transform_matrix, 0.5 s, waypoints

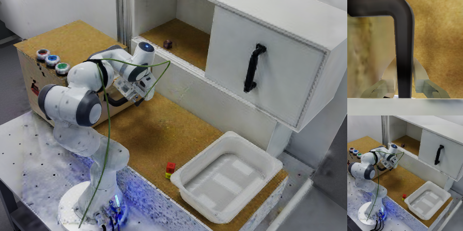R 332 182 124, -1 27 -96, 1 -96 -27, 25. Camera -625 -895 1266, 58 49 -65, 68 -73 6
matrix: 1.000 0.012 -0.009 0.332 0.014 -0.962 0.274 0.182 -0.006 -0.274 -0.962 0.124; gripper: 0.025

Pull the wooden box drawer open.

matrix: 1.000 0.019 -0.007 0.334 0.020 -0.967 0.254 0.114 -0.002 -0.254 -0.967 0.125; gripper: 0.000
